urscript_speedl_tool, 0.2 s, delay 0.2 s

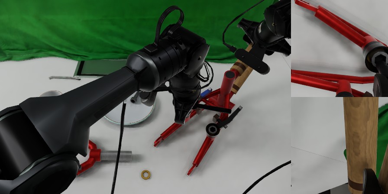R 331 337 510, 28 73 62, -77 -21 60, 33. L 120 402 335, 25 93 25, 27 -32 91, 10. Camera 536, 3 75 67, 100 -3 0

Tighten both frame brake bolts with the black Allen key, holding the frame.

speedl(in_tool([0.000, 0.000, 0.000, 0.00, 0.00, 0.00]), a=5) # right
rq_move(185) # right
speedl(in_tool([0.005, 0.000, 0.013, 0.00, 0.00, 0.00]), a=5) # left
rq_move(255) # left
